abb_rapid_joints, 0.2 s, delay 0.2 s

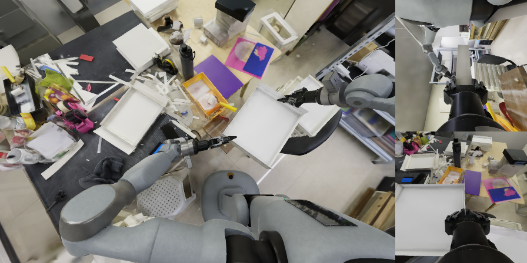R joints 65 58 -118 104 110 -22 -8, 535 -92 233, 35 41 -84, 80 -60 4, 5. L joints 130 11 -39 -106 51 -25 -60, 331 148 231, 21 -98 0, 0 0 -100, 60. Camera 200 311 872, 25 0 -97, 1 -100 0
T_ROB_R: MoveAbsJ [65.2,57.9,-117.9,104.3,110.1,-22.4,-8.3], vmax, fine, tool0;
T_ROB_R: g_MoveTo 5.3;
T_ROB_L: MoveAbsJ [129.5,11.2,-39.2,-106.5,50.7,-25.5,-59.9], vmax, fine, tool0;
T_ROB_L: g_MoveTo 60.1;

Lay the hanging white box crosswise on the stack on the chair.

T_ROB_R: MoveAbsJ [65.2,57.8,-118.0,104.4,110.0,-22.3,-8.3], vmax, fine, tool0;
T_ROB_R: g_MoveTo 0.0;
T_ROB_L: g_MoveTo 84.6;
